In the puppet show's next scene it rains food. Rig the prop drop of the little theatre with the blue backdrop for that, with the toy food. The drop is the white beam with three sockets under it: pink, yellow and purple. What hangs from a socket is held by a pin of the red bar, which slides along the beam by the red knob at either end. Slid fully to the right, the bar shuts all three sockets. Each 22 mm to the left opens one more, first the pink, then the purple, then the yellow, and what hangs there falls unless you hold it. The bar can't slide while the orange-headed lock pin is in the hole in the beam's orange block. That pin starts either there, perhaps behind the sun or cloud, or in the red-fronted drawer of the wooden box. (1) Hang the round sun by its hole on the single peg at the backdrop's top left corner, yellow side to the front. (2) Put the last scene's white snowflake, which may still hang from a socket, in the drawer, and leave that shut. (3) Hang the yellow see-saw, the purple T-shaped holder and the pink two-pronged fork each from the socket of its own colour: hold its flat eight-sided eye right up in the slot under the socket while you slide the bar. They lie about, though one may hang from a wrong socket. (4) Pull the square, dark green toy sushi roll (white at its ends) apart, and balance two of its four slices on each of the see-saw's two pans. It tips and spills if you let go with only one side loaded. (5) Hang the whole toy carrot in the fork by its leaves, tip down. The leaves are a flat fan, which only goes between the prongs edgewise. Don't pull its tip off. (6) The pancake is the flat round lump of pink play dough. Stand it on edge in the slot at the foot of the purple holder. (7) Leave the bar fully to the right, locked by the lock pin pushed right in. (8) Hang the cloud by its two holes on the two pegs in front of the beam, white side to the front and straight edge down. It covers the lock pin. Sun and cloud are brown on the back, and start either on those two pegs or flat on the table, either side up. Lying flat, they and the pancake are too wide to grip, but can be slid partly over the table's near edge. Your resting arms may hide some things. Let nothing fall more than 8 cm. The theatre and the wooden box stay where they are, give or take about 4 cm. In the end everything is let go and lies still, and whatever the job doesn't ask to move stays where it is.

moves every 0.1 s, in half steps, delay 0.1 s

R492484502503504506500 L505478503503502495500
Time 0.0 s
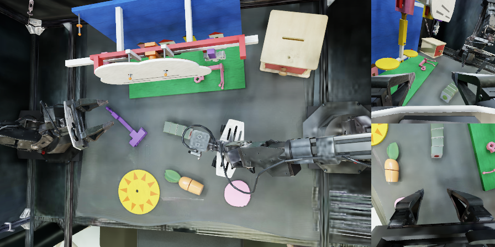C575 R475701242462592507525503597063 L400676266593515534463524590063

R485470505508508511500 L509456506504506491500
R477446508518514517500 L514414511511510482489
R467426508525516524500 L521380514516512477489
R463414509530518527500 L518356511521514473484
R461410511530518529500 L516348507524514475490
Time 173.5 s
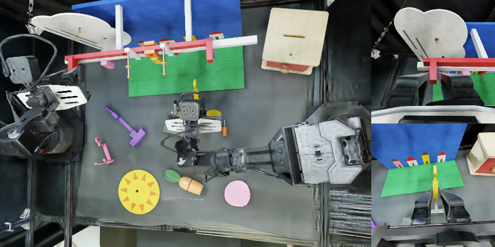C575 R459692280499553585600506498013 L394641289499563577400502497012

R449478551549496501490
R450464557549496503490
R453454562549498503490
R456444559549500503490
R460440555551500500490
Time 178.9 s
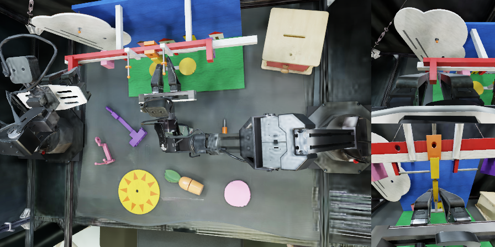C575 R443663300496487599600500504013 L394641289499563577400502497012

R498500502
R499498504
hold
hold
hold
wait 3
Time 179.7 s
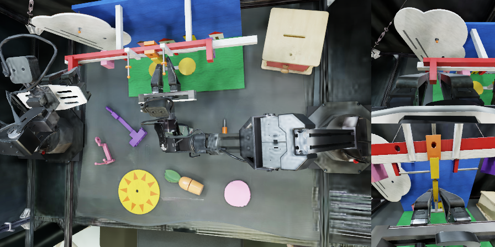C575 R443663300496487599600501504013 L394641289499563577400502497012

hold
hold
hold
hold
R500500500
R500502500498500500490
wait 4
L508500498
L516500499
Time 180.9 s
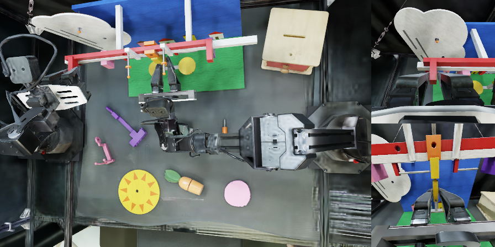C575 R443663300496486599600501504013 L394641289498563577400501497012

L526500499
L531500500
L531500500
L522500500
L522500500
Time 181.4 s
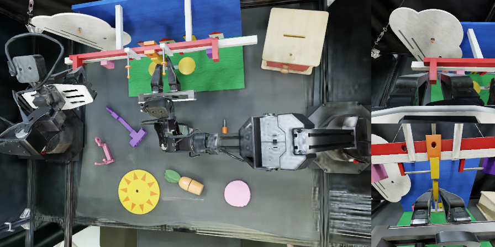C575 R443663300496486599600502504013 L398641290497563577400501496012

L524500499
L522500500
L516500501
L512500500
L506500499
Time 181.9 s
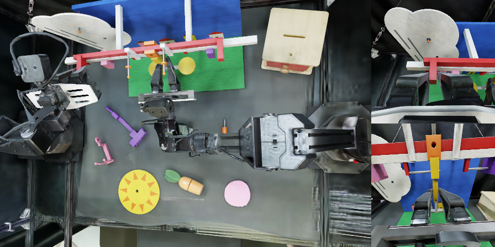C575 R443663300496486599600502504013 L400641290497563577400501495012

L502500500
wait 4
R500510500
R500518502
R500516502500500498528
R500516502501500496528
R500516500501500496523
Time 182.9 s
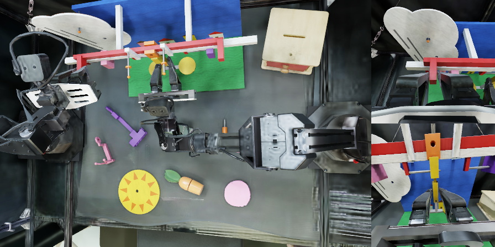C575 R444663301497487599600503503035 L400641290498564577400501496012

R499514494501500496505
R497514493
R497512493
R497512493
R496516470
R496518450
R496520425501494496500
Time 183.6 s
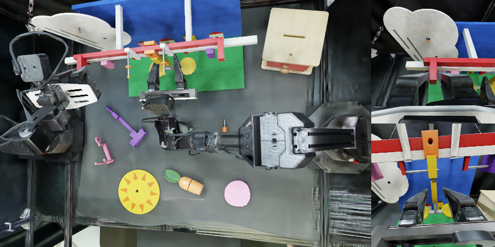C575 R445664301499487599600502501040 L400641290498564577400502496012

R495522409501490496500
R497526411497478494500
R503528422494470491500
R509532431492462489508
R514542434491456487508
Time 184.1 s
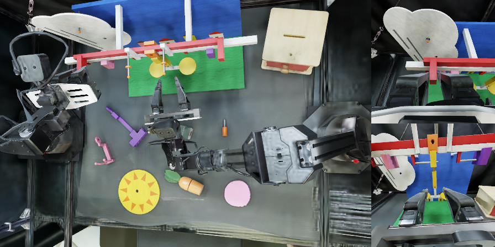C575 R445668286487490599599501513042 L400641290498564577400502496012

R518556435491454485509
R522562435491452483505
R526566436488452482506
R527568438488452482500
R528568435488452482507
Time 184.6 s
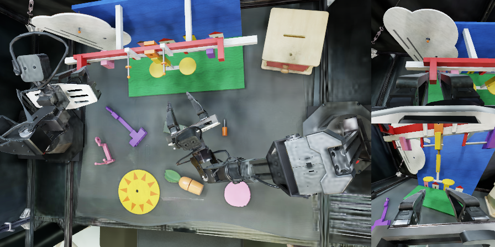C575 R450680274453503588588496547055 L400641290498564577400501496012

R531568437488452482505
R532568435490452481505
R534570434490452481500
R536568434490452481500
R538568434490452481500
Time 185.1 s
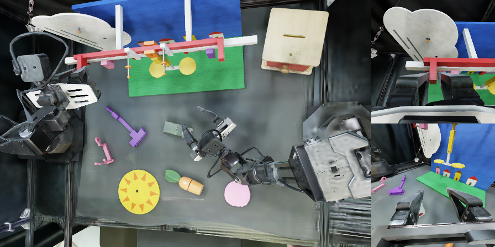C575 R455690264430515570570496571061 L400641290498564577400501496012

R539568436490454480500
R539568438490454480500
R530550456495468485500
R526546464495468485500
R522548467493466483500
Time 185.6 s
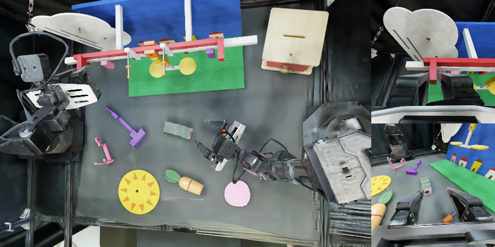C575 R460700253415527546547498588061 L400641290498564577400501496012

R510550476493470483500
R498544488497478486500
R493540493500484488500
R491536498500488490500
R491530498500492492500
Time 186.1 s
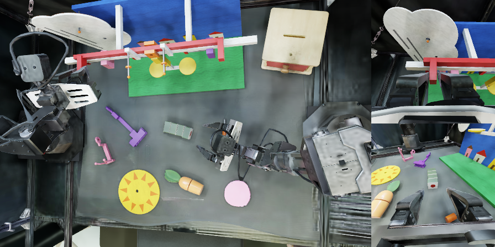C575 R459705250411534530532501595061 L400641290498564577400501496012

R492526500501496494500
R493528497501496496500
R497518496
R499508496502498498500
R503508495
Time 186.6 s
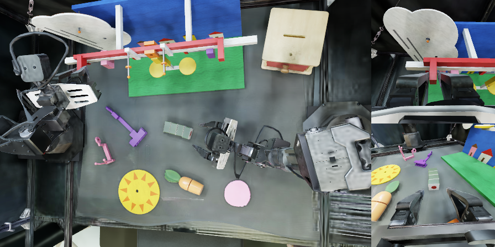C575 R456707250410535527530501596061 L400641290498564577400501496012

R505510495
R507512495
R507512495
R507514495
R507514497
R507514497
R507514497
R507514495
R507514495
R507514497
R507512497
R507514497
R496526501503498495500
R485538505505496493500
R465542509503494495500
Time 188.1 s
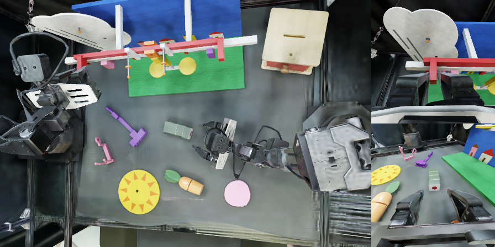C575 R455708250410535527529501596061 L400641290498564577400501496012

R460536512501494496500
R465530509501494496500
R471526506
R476524503
R480524502
